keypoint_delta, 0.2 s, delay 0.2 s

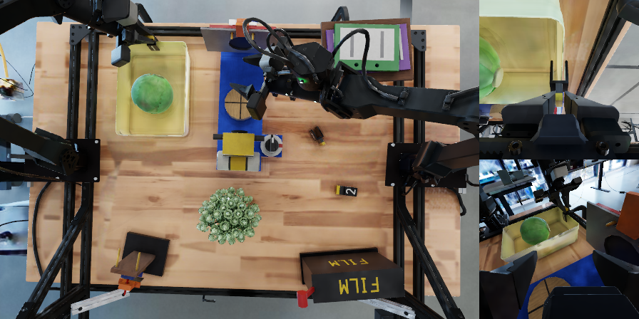R -5 579 214, -85 40 32, 42 18 89, 66. L -240 647 330, 62 78 -1, 1 1 100, 8. Camera 737, -2 100 3, 100 2 0

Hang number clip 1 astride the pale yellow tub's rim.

R504494492505509499498504492 L500501500500500520500500481
